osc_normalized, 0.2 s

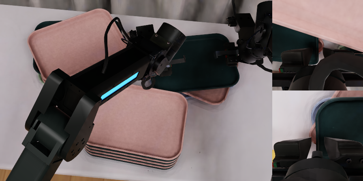R 522 -284 47, 31 14 -94, -15 98 10, 25. L 488 -56 47, 44 -3 -90, -15 98 -10, 25. Camera 0 1 898, 44 -2 -90, 1 -100 3

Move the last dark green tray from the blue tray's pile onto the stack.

[0.000, 0.000, 0.000, 0.000, 0.000, 0.003, 1.00, 0.001, 0.000, 0.001, 0.005, -0.001, 0.001, 1.00]
